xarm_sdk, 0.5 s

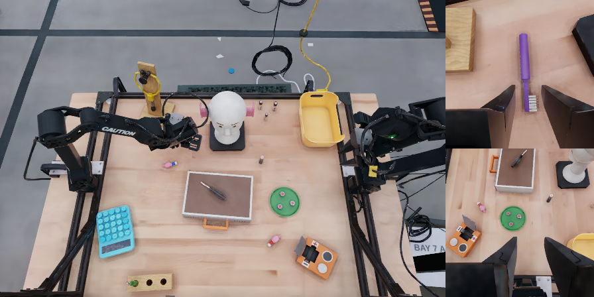R -4 -321 290, 0 54 -84, 100 -1 -1, 30. L 180 149 46, 51 -15 -85, -28 -96 0, 27. Camera -308 -17 1031, 40 2 -91, 1 -100 -1
right.set_servo_cartesian([-3.7, -321.0, 289.9, -179.5, -32.6, 89.2])
right.set_gripper_position(317)
left.set_servo_cartesian([179.8, 149.0, 46.1, 179.7, -32.2, -16.3])
left.set_gripper_position(288)

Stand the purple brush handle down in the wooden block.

right.set_servo_cartesian([-3.8, -321.3, 290.1, -179.5, -32.7, 89.2])
right.set_gripper_position(316)
left.set_servo_cartesian([193.2, 146.0, 46.0, 180.3, -34.4, -14.9])
left.set_gripper_position(297)
